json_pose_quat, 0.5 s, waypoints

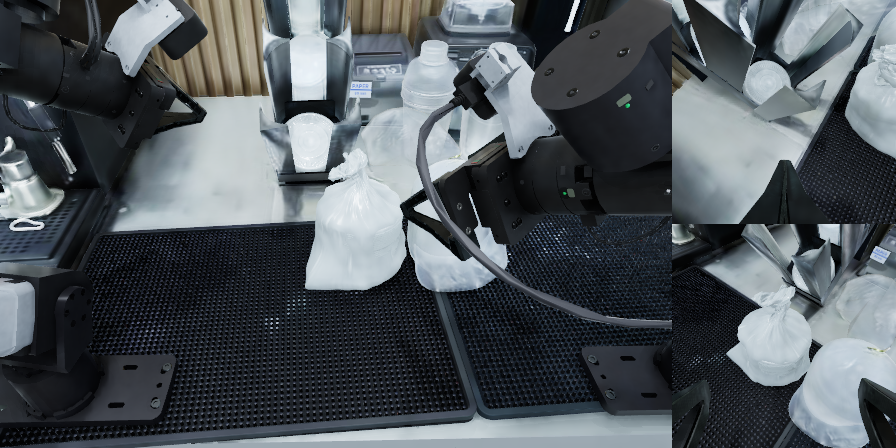R 102 -60 184, 66 54 -53, 66 -75 7, 98. L 210 195 205, 60 -57 -57, -77 -60 -22, 0. Camera -237 51 427, 76 -1 -65, -2 -100 0
{"right": {"position": [0.102, -0.060, 0.184], "rotation": [0.145, -0.811, -0.325, -0.465], "gripper": 0.098}, "left": {"position": [0.210, 0.195, 0.205], "rotation": [0.113, 0.771, -0.434, 0.452], "gripper": 0.000}}

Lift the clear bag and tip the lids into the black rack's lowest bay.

{"right": {"position": [0.108, -0.024, 0.112], "rotation": [0.154, -0.755, -0.194, -0.607]}, "left": {"position": [0.210, 0.164, 0.178], "rotation": [0.138, 0.632, -0.557, 0.521]}}
